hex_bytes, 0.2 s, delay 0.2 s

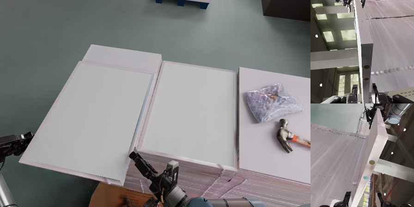R -70 706 247, -68 -1 73, -21 -96 -20, 44. L -478 712 323, 84 3 55, -7 100 6, 26. Camera 768, 0 83 56, 100 0 0

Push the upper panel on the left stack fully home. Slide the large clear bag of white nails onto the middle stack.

6788B266482F96DA0F000A067C56F17D66EF874FFF
